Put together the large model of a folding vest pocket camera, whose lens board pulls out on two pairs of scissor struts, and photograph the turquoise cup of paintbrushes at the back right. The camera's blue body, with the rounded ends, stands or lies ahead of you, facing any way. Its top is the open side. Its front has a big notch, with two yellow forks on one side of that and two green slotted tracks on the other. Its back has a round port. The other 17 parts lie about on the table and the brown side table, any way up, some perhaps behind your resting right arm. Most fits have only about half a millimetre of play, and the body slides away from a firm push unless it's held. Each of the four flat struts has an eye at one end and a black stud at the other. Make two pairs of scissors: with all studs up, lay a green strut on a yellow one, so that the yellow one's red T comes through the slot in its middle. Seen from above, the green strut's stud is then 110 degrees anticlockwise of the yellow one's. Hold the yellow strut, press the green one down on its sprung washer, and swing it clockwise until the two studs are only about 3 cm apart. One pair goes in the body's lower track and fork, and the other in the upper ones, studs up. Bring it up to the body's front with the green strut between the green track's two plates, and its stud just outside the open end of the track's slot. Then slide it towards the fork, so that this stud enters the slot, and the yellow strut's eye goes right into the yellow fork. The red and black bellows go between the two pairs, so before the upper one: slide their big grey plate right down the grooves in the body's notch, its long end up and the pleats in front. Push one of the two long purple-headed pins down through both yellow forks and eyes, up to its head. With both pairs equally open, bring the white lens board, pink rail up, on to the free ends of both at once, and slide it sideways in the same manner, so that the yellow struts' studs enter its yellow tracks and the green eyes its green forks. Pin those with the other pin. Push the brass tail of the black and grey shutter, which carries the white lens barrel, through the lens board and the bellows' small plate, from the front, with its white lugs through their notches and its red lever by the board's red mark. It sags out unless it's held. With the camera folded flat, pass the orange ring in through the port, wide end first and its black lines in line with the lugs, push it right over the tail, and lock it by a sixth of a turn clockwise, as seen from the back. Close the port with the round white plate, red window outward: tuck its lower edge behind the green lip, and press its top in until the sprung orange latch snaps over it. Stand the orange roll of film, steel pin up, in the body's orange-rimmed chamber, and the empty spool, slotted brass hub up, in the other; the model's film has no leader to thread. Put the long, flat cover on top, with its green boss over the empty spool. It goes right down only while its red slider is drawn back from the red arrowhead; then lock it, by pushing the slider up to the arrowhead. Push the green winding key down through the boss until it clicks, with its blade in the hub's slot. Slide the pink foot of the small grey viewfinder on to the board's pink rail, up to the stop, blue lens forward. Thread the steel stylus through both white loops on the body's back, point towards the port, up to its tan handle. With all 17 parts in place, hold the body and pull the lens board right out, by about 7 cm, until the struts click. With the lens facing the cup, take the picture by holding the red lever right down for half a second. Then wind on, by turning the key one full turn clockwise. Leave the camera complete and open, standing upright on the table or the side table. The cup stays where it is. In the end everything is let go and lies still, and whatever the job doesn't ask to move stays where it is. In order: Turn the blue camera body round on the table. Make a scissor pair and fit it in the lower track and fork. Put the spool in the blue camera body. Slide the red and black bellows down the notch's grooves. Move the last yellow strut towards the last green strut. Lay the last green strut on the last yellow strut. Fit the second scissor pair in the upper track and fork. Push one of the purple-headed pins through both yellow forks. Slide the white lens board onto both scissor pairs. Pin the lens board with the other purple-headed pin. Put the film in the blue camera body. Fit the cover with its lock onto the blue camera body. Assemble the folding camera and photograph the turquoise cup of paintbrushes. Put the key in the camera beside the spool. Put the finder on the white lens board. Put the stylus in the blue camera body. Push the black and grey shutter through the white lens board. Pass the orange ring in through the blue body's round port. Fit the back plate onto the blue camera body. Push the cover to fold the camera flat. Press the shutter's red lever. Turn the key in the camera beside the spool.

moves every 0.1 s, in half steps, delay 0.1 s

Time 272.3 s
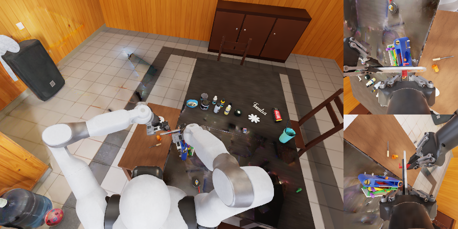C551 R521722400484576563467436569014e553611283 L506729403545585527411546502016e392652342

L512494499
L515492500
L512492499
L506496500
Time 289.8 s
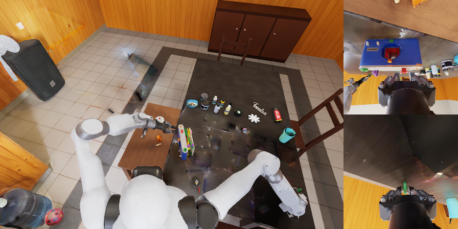C551 R719790330566563541446501584021e612679329 L522757421586550510488500599028e406668358

R501500504
R501500504
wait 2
R503500503500500500480
R503502503500500500480
R502502501500500500489
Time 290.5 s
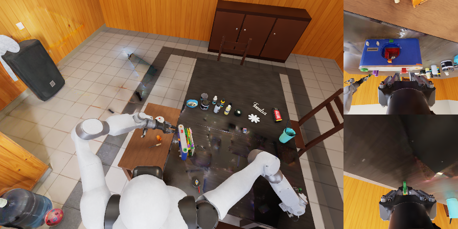C551 R720790331566563541446501584009e612679329 L522757421586550510488500599028e406668358

R499502498500500500495
R499502498500500500495
R499502498500500500495
R500466500
R500430500
R503442503
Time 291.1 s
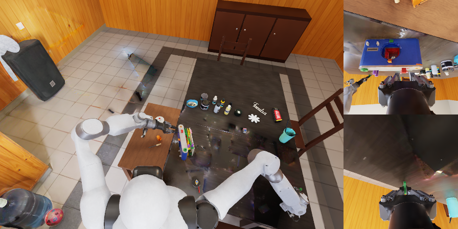C551 R720786331565564541446501584007e611678329 L522757421586550510488500599028e406668358

R502478499
hold
hold
hold
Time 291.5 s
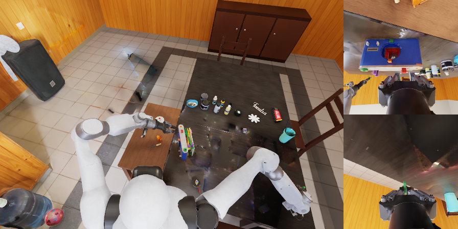C551 R720782331566563541446501584007e609674331 L522757421586550510488500599028e408668358

L544470503e524488504
L624414500496500501500e569470511
L652390489498504499500e582464512
L593426490e547478504
L519484501
